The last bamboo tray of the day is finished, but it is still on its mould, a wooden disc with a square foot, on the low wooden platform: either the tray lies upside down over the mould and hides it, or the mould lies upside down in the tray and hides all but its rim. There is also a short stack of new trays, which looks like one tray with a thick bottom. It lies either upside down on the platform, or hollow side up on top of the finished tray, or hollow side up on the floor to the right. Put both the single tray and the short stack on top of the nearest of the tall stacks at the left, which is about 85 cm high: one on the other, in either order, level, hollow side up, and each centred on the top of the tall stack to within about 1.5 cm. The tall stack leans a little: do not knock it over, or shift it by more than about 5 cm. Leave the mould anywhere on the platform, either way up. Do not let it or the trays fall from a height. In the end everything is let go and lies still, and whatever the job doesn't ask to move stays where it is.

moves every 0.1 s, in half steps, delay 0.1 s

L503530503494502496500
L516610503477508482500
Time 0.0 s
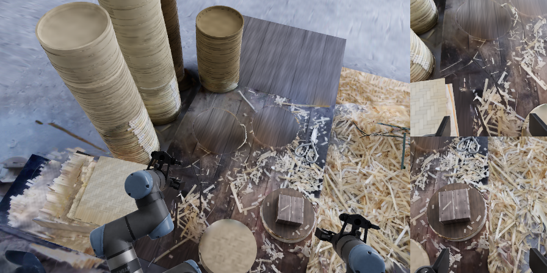C559 R610776321515588545595501467088 L467775373517587546593501465088

L538718494453514465500
L535704493455512466500
L565782462437516449500
L555718463451512459500
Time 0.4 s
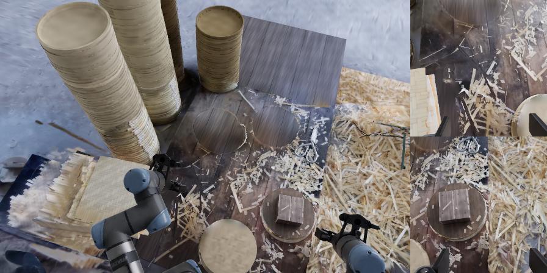C559 R610776321515588545595501467088 L470794373527590533591486461088

L589774418435514443500
L574708429450510456500
L609742382437510443500
L588678402451506455500
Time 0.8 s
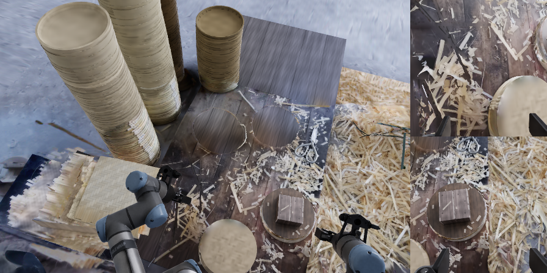C559 R610776321515588545595501467088 L478824366547588509584460463088

L613688364444504445500
L620668347443502443500
L598626375454500456500
L582594391462500462500
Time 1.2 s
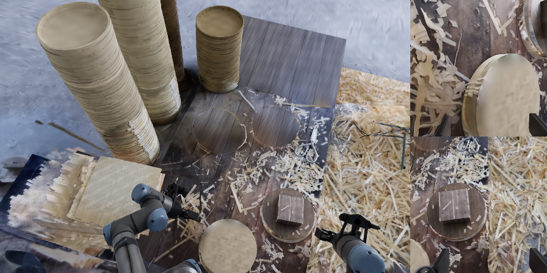C559 R610776321515588545595501467088 L491847352565576489571435473088

L555556429475500476500
L532532458485500486500
L518516477491500492500
L509508489
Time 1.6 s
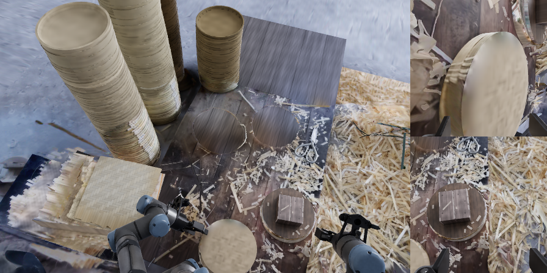C559 R610776321515588545595501467088 L498855342573565480563424482088

L504504494
L503502497
hold
hold
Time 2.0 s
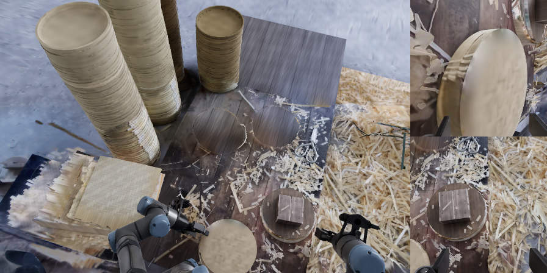C559 R610776321515588545595501467088 L499856341574564479562423483088

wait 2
R497504503500498500500
R491518511497492499500
R481538525495480497500
R467566540491468497500
R455594555486454496500
R439620564484442497500
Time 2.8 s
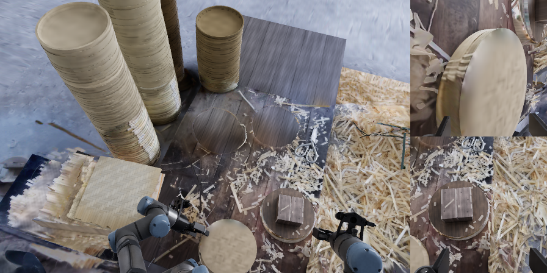C559 R608780323513589545597499474088 L499856340574564479562423483088

R428646568482430495500
R415666568482420495500
R407684562484410495500
R399696550484404497500
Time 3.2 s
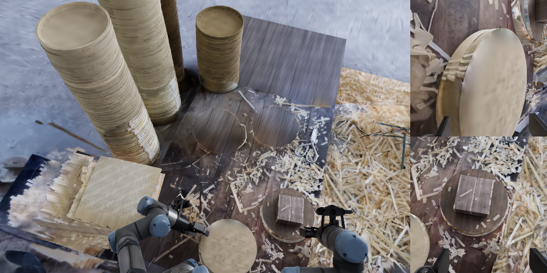C559 R600796331503592540600497501088 L499856340574564479562423483088

R392706537487398500500
R389710520490396501500
R387708503492394502500
R390702486496396506500
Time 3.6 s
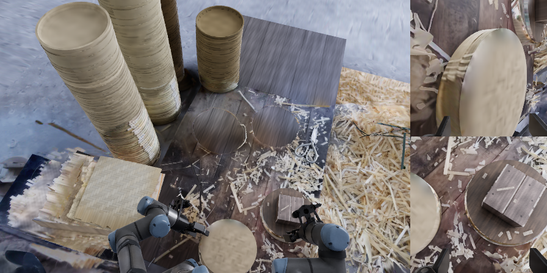C559 R588820337488594533591497542088 L499856341574564479562423483088

R393690470498398507500
R399676455501404510500
R408660444503410510500
R417642439504418511500
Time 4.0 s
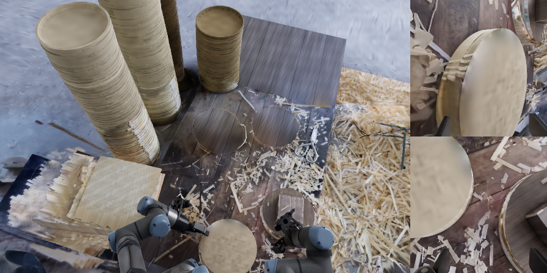C559 R575844334474594523566500576088 L499856341574564479562423483088

R427622438506426511500
R439600442506438511500
R452578449505450509500
R464554461504464507500
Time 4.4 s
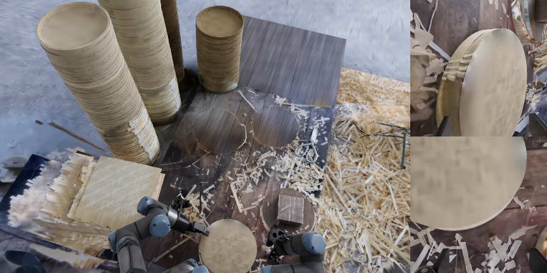C559 R566859327464592515539500592088 L499856341574564479562423483088

R477534474502476506500
R487520485501486504500
R493510492501492502500
R496506495
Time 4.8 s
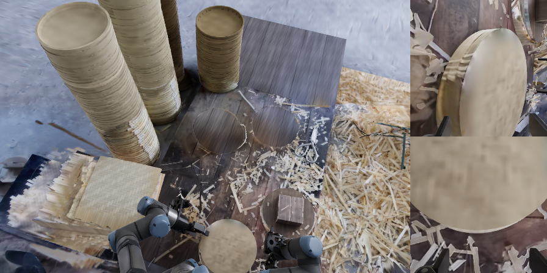C559 R563864324460591512527500596088 L499856341574564479562423483088

hold
hold
hold
hold
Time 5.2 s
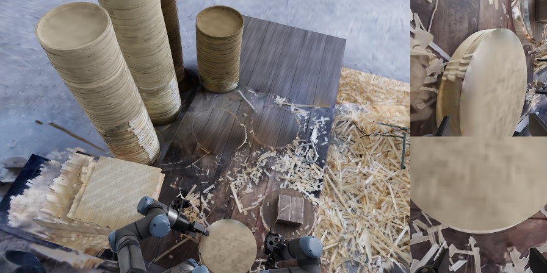C559 R562865323459591511526500597088 L499856341574564479562423483088

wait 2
R496510499 L503508495
R493518498 L504516492
R491526497 L505522490
R490530495 L506526487
R490532495 L506526487
R490530495 L507524489
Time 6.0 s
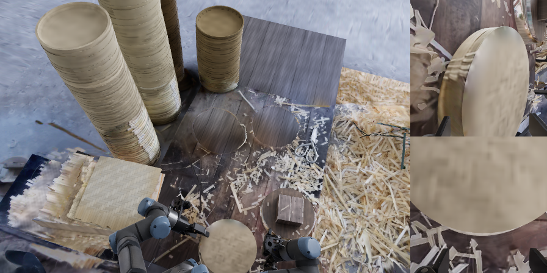C559 R561867323459591511526500597088 L500858340574564479562423483088

R490528495 L507522489
R490526495 L507520489
R492524496 L508518491
R492522496 L506516492
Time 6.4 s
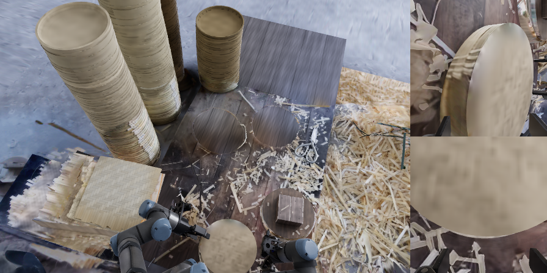C559 R560871322459591511526500597088 L500861339574564479562423483088

R495518497 L506516492
R493514498 L508512493
R492508501 L510508492
R490504501 L513504494
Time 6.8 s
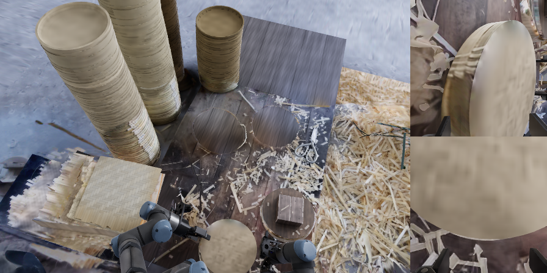C559 R559873322459591511526500597088 L501863338574564479562423483088

R490502503 L513502496
R490500503 L513500496
R490500503 L511500496
R490500503 L511500496
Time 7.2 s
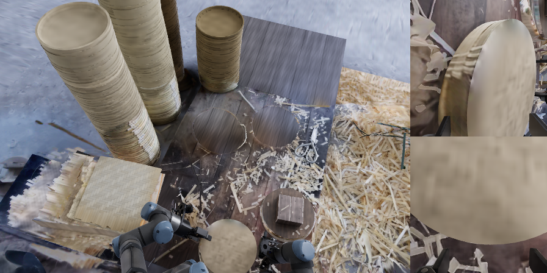C559 R558873322459591511526500597088 L502863337574564479562423483088

R492500502 L510500497
R492500502 L510500497
R494500502 L508500498
R494500502 L508500498
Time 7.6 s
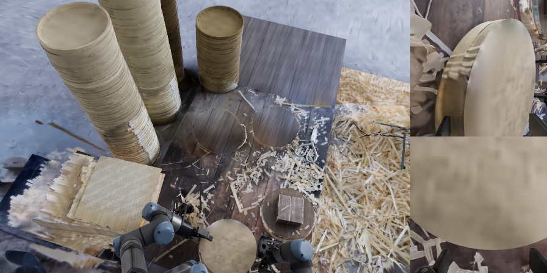C559 R556873322459591511526500597088 L503863337574564479562423483088

R492500502 L510500497
R492500502 L510500497
R492500502 L510500497
R493500504 L510500497
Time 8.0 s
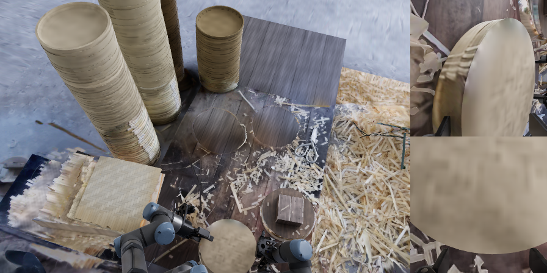C559 R556873322459591511526500597088 L504863337574564479562423483088

R493500504 L510500497
R495500504 L508500498
L505500496
L503500497
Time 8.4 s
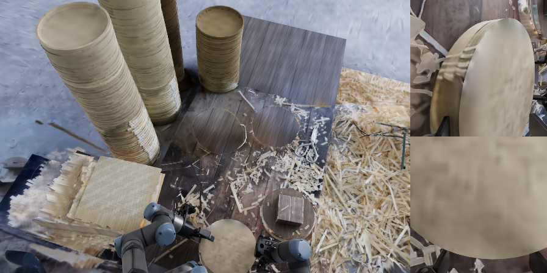C559 R555873322459591511526500597088 L505863337574564479562423483088

hold
hold
hold
hold
L502500499
R498500501 L504500499
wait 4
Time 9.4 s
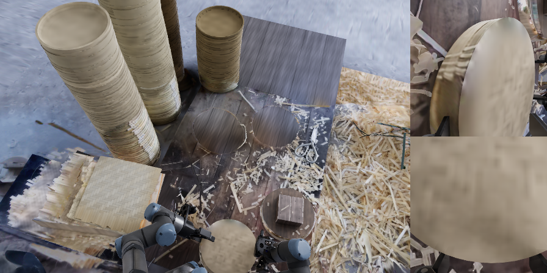C559 R555873323460591511526500597088 L505863336574565479562424483088

R497500499500498500500
R496500499500494500500
hold
hold
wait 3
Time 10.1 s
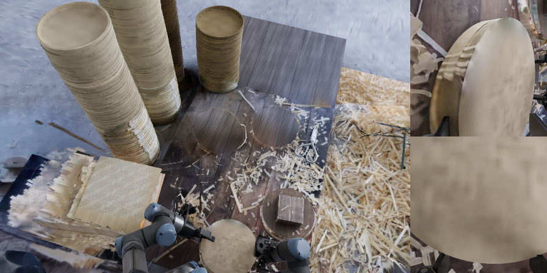C559 R555874323460591510525500597088 L505863336574565479562424483088

hold
hold
hold
hold
R497500499501502502500
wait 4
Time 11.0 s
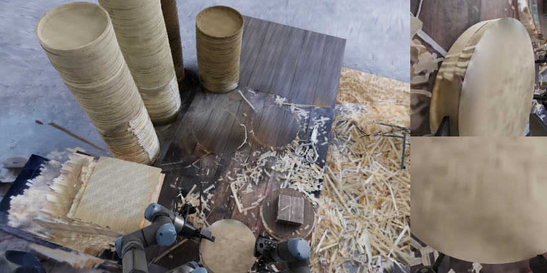C559 R555874323460591511525499597088 L505863336574565479562424483088

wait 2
R496498499
R496498499
R496498499
R497496499 L502498499
R497492499 L502494499
R497490499 L502492499
R496482499 L502486499
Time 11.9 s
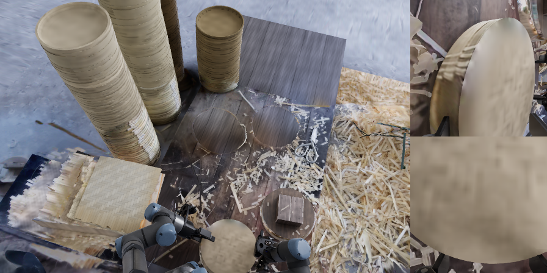C559 R555874323460591511525500597088 L505863336574565479562424483088

R496478501 L500480500
R496470501 L500472500
R496466501 L500468500
R496464501 L500466500
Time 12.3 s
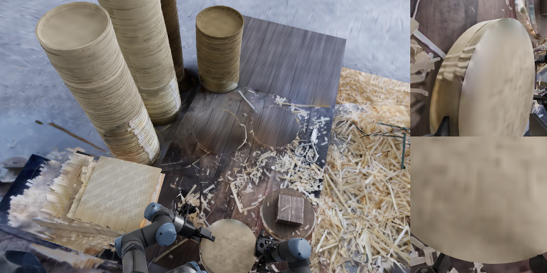C559 R555871323460591511525500597088 L506861336574564479562424483088

R496466501 L500468500
R496470501 L500472500
R496476501 L500478500
R496482501 L500484500
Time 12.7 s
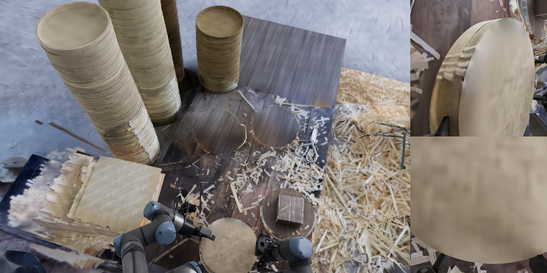C559 R555868323460591511525500597088 L506857336574564479562424483088

R496488501 L500490500
R496492501 L500494500
R496494501
R496494501
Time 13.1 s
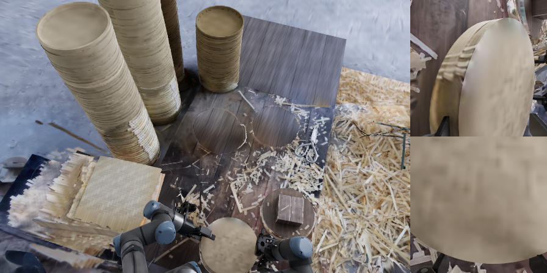C559 R555867323460591511525500597088 L506856336574564479562424483088

R496496501
R496496501
R496496501
R496494501501498502500 L502498499
R499494503 L503496501
R501490504 L505494503
R504488505 L508490506
R509484508 L513486508
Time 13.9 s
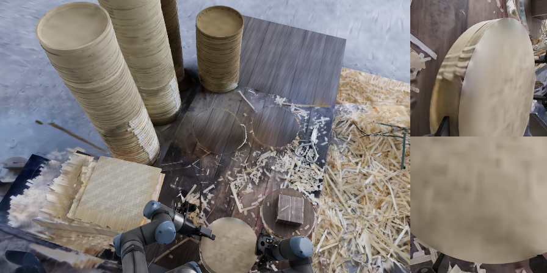C559 R555866323460591510525500597088 L506856336574564479562424483088

R511480509 L516482511
R516476511 L522476516500502500500
R521470514501502502500 L527472518
R524468515 L530468522
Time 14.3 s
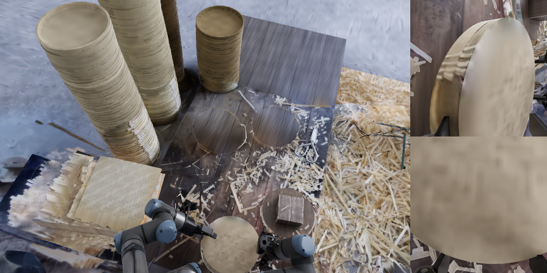C559 R557864324460591511525500597088 L507854337573565479562424483088

R525464517 L533466525500504500500
R527464518500502500500 L533466525
R527462518500502500500 L536464526
R527462518 L536464526499504498500
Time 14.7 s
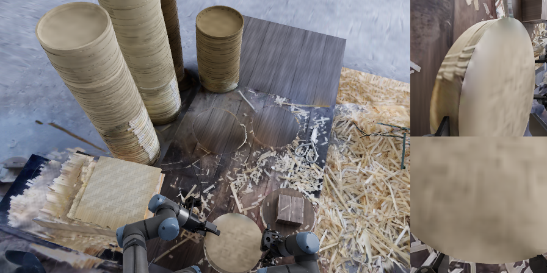C559 R560861326460591511526500597088 L511850340573565478562424482088

R527462518501504502500 L536464526
R527462518 L536464526
R527462518 L536464526501504497500
R527462518 L536464526
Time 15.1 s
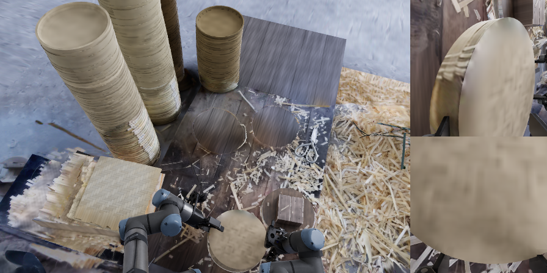C559 R564857328460591511528500596088 L515846343573565477562424481088

R527462518501502502500 L536464526
R527462518 L536464526500504500500
R527462518501504502500 L536464526
R527462518 L536464526
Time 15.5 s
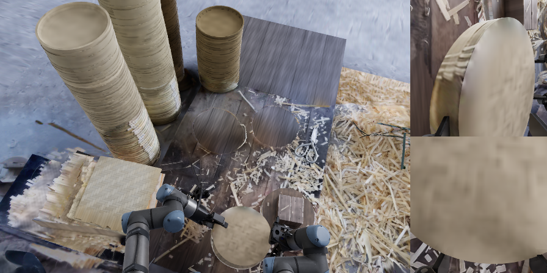C559 R568853331460591512529500596088 L519842346573564476561424480088

R527462518 L536464526500504500500
R527464518 L538466525
R528466520501502502500 L538466525
R525474517 L533474523
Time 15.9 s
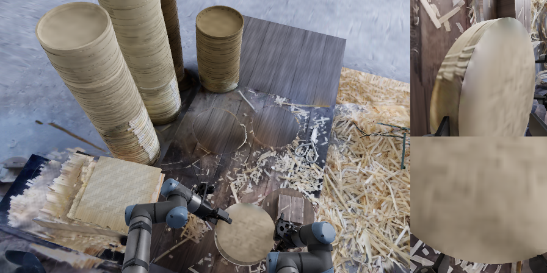C559 R571848333460591513530500595088 L523838349572565475561424479088

R520482515 L530480520
R514488512 L525488517499502498500
R511492509 L521492514
R509494508501502502500 L517494513
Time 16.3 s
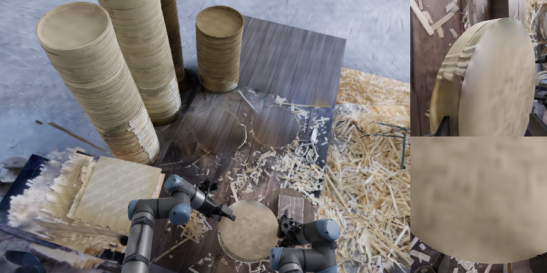C559 R575846335460591513531500595088 L526836351572565474561424479088

R507494508 L516494511
R506496506 L514494510
R504496507 L513496508
R504496505 L511496507
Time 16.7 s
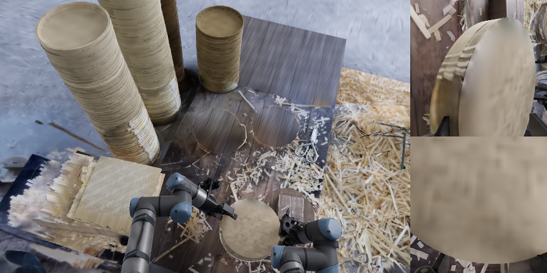C559 R576846335460591513532500595088 L528835352572565474561424479088

R504496505 L511498507
R502498506 L511498507
R502498506 L511498507500502500500
R501498504 L511498507
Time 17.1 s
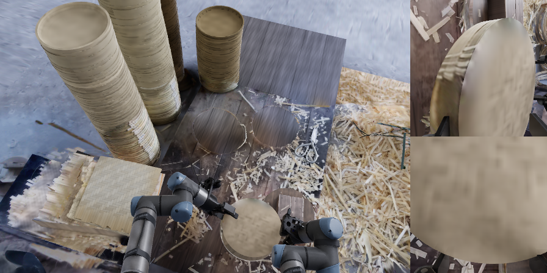C559 R577846336460591513532500595088 L529835353572564474561424479088

R501498504 L510498505
R501498504 L510498505
R499498504 L508498504
R499498504 L508498504
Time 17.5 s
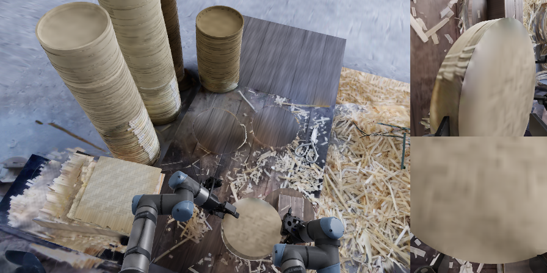C559 R578846336461591513532500595088 L530835354572565474561424478088

R499498504 L508498506
R501498504 L508498506
R501498504 L508498506
R499496503 L508498506
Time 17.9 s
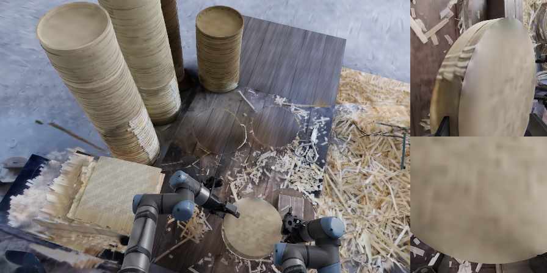C559 R579846337461591513532500595088 L531835354571565473561424478088

L506498504
R496498501 L505498503
R496498501 L503496503
R496498499 L503496503
R496498499 L503496503
R496498499 L503496503
R496498499 L503498501
R496498501 L505498503
R498498501 L506498504
R501498504501500502500 L511498507
R504498505 L514498510501502497500
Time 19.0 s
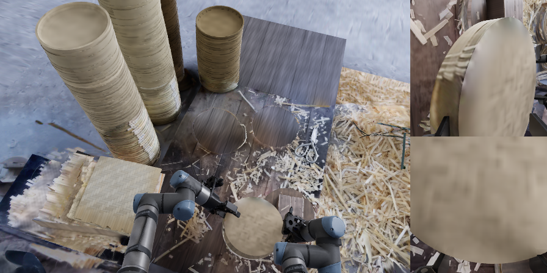C559 R579845337460591514532500595088 L531835354571565473561424478088

R509498510501502502500 L520496515
R514498512 L525496517
R520498515 L530496522499504498500
R525498517501502502500 L535496524
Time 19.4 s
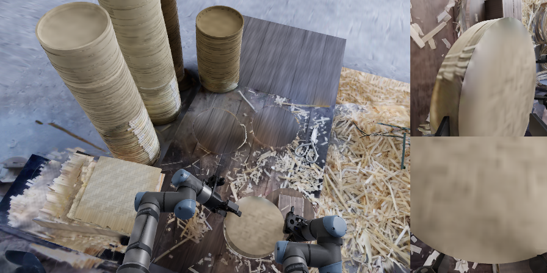C559 R581845338461591514533500594088 L533835356571565473560424477088

R522498516 L532498521
R523498518501502502500 L535498524
R525498519501504502500 L536498526500504500500
R520498517 L530498522
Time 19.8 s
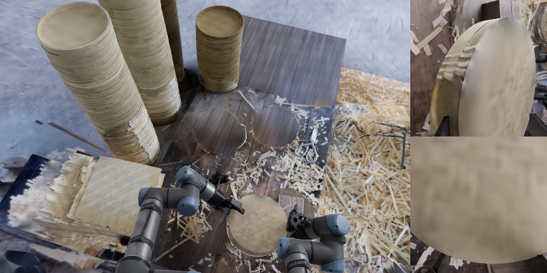C559 R584845340461591514534500594088 L537835358571564472560424477088

R523498518 L533498523
R525498517 L535498524502504499500
R520498517 L532498521
R523498518500502500500 L535498522
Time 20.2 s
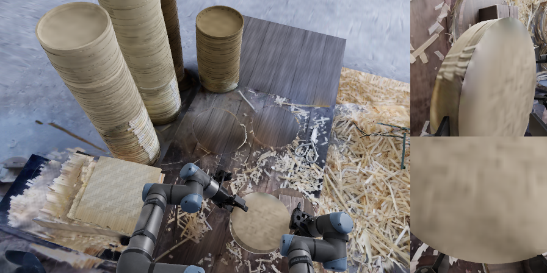C559 R588845342461591515536500593088 L540835361570565471560424476088

R525498517 L535498524499504498500
R520500515 L532496521
R524500515501502502500 L535496522
R525500517501504502500 L537496524
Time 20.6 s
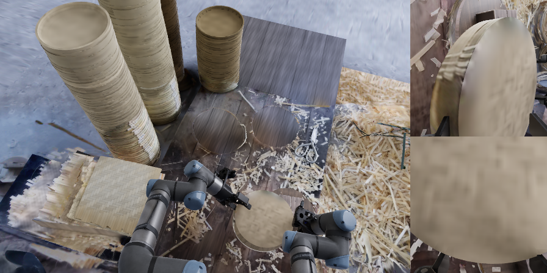C559 R591845344461591515537500593088 L544835363570565470560424475088

R522500516 L532496521499502498500
R523498518 L535496524502504499500
R525498519 L535498524
R520498517 L532498521
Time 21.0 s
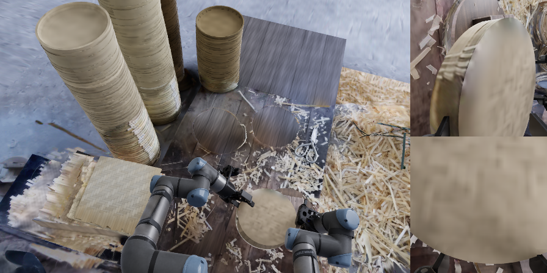C559 R594846346462591516538500592088 L547835366570565469559424475088

R523498518501502502500 L535498522499504498500
R523498518 L537498524
R520498517 L532498521
R523498518501502502500 L535498522499504498500
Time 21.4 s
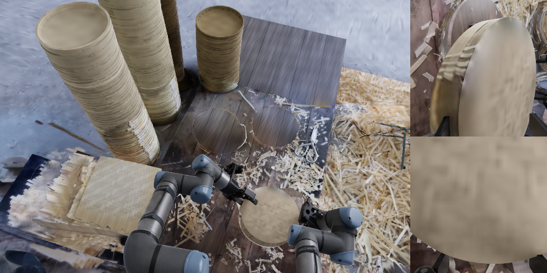C559 R598845348462591517539500592088 L551835368569565468559424474088

R525498517501504502500 L537498524
R520498517 L532498521
R523498518 L535498522
R523498520 L537498524500504500500
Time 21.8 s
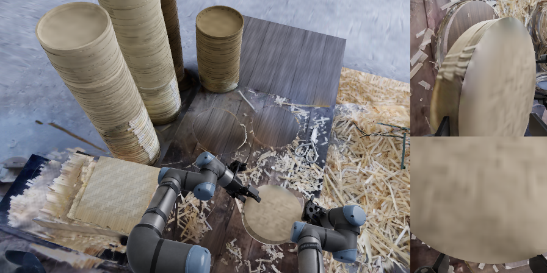C559 R601845350462591517540500591088 L555835371569564467558424473088

R520498517 L532498521
R523498518501502502500 L535498522
R523498518 L537498524500504500500
R520500515 L532498521
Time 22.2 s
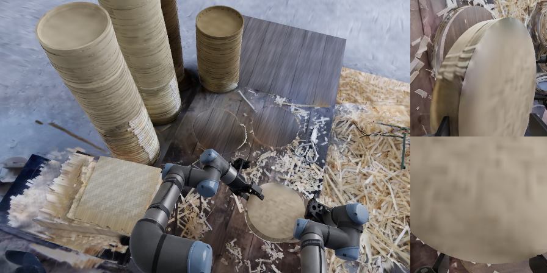C559 R604845352462591518541500591088 L558835374569565467558424472088

R523500518501502502500 L535498522
R523500518501504502500 L537498524501504497500
R520500517 L532498521
R523498518 L535498522
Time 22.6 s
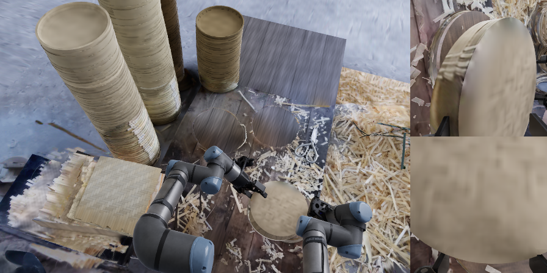C559 R608845354463591518543500590088 L562835376568565466558424472088

R523498520 L537496524499504498500
R520498517 L534498520
R523498518501502502500 L535498522
R523500518 L537498522500504500500
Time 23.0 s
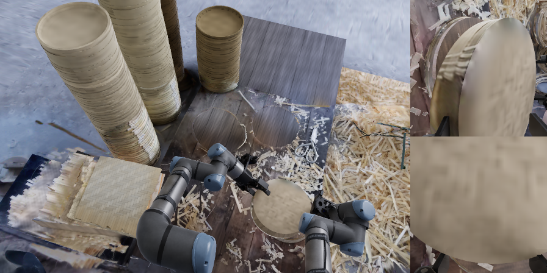C559 R611845356463591519544500590088 L565835379568564465557424471088

R520500515 L532498519
R520500517499502503500 L534498520
R520500517 L534498520500504500500
R520498517499502503500 L532498521
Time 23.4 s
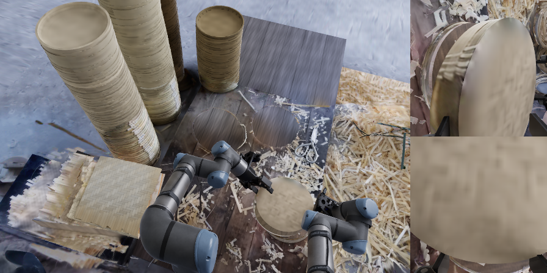C559 R614845358463591519545500589088 L569835381567565464557424470088

R518502515 L532500519
R515504514501502502500 L529504518
R514506512 L526506517499504498500
R513508513 L526508515
